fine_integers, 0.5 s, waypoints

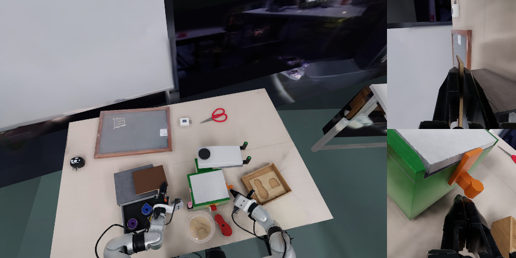R 343 -179 42, 68 62 -40, 73 -54 41, 0. L 350 122 96, 97 -4 -22, -22 1 -98, 5. Camera 73 -4 1067, 50 1 -87, 3 -100 1
34348,-17889,4228,-20702,-14204,-16281,0,35021,12154,9603,-13515,14022,-11193,490

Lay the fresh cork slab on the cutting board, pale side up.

29769,-19639,10698,-17693,-14307,-17536,3200,34585,13070,16141,-10408,15171,-14516,0
